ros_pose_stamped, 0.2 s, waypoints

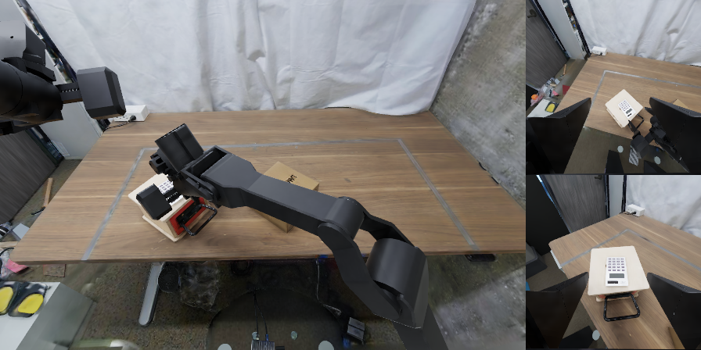R 391 237 197, 55 60 -58, 73 -68 0, 86. L 350 326 410, 75 17 -64, 23 -97 2, 86. Camera 5 36 607, 70 -1 -72, -3 -100 -2
right_pose: {position: {x: 0.3912, y: 0.2374, z: 0.1969}, orientation: {x: -0.814, y: -0.354, z: -0.421, w: 0.184}}
right_gripper: {position: 0.0860}
left_pose: {position: {x: 0.3502, y: 0.3262, z: 0.4096}, orientation: {x: -0.900, y: -0.108, z: -0.421, w: 0.042}}
left_gripper: {position: 0.0860}

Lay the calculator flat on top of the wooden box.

finished: true
